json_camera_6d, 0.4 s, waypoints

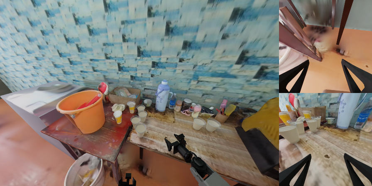R 242 348 607, -35 -24 91, 93 -18 32, 88. L -102 730 662, -10 16 98, 99 11 8, 90. Base. Camera 657, 0 -88 -48
{"right": {"position": [0.242, 0.348, 0.607], "rotation": [-0.086, -0.956, -0.281, 0.932, -0.177, 0.316], "gripper": 0.088}, "left": {"position": [-0.102, 0.730, 0.662], "rotation": [0.100, -0.981, 0.165, 0.990, 0.114, 0.080], "gripper": 0.090}, "base": [0.000, 0.000, 0.000]}

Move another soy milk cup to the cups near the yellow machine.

{"right": {"position": [0.085, 0.348, 0.596], "rotation": [-0.119, -0.945, -0.304, 0.855, -0.253, 0.452], "gripper": 0.090}, "left": {"position": [-0.102, 0.730, 0.662], "rotation": [0.100, -0.981, 0.165, 0.990, 0.114, 0.080], "gripper": 0.090}, "base": [0.000, 0.000, 0.000]}
